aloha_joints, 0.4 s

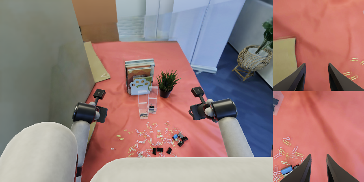R joints 21 20 2 -139 -15 78 -33, 465 -224 131, 53 13 -84, 25 -97 0, 23. L joints 23 21 4 -139 -16 75 -36, 459 232 124, 53 -15 -84, -26 -96 0, 35. Torso joints 709. Base. Camera 65 61 693, 70 0 -71, 0 -100 0
[0.398, 0.365, 0.071, -2.428, -0.286, 1.314, -0.629, 0.39, 0.370, 0.355, 0.040, -2.430, -0.260, 1.353, -0.569, 0.25, 0.709, 0.000, 0.000, 0.000]

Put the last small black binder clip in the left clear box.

[0.398, 0.365, 0.071, -2.428, -0.286, 1.314, -0.629, 0.38, 0.375, 0.388, 0.075, -2.437, -0.221, 1.344, -0.591, 0.25, 0.709, 0.000, 0.000, -0.001]
